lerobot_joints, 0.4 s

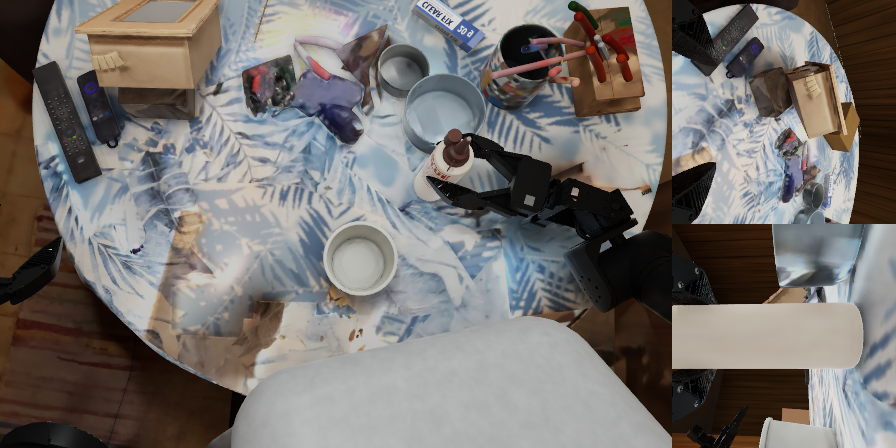R joints -38 -47 88 -65 117 51 -44, 412 -98 138, 25 97 -2, -97 25 0, 52. L joints 33 9 60 -141 2 46 -77, 270 438 240, 74 -33 -58, -41 -91 0, 92. Camera 169 40 896, 18 1 -98, 6 -100 0
{"right_j1.pos": -38.1, "right_j2.pos": -47.0, "right_j3.pos": 88.2, "right_j4.pos": -64.9, "right_j5.pos": 116.8, "right_j6.pos": 50.6, "right_j7.pos": -43.9, "right_grip.pos": 56, "left_j1.pos": 33.1, "left_j2.pos": 8.8, "left_j3.pos": 60.4, "left_j4.pos": -140.6, "left_j5.pos": 1.8, "left_j6.pos": 45.5, "left_j7.pos": -77.3, "left_grip.pos": 100}

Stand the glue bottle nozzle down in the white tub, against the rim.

{"right_j1.pos": -38.7, "right_j2.pos": -48.4, "right_j3.pos": 88.3, "right_j4.pos": -67.3, "right_j5.pos": 117.3, "right_j6.pos": 49.7, "right_j7.pos": -42.8, "right_grip.pos": 12, "left_j1.pos": 33.1, "left_j2.pos": 8.8, "left_j3.pos": 60.4, "left_j4.pos": -140.6, "left_j5.pos": 1.8, "left_j6.pos": 45.5, "left_j7.pos": -77.3, "left_grip.pos": 100}
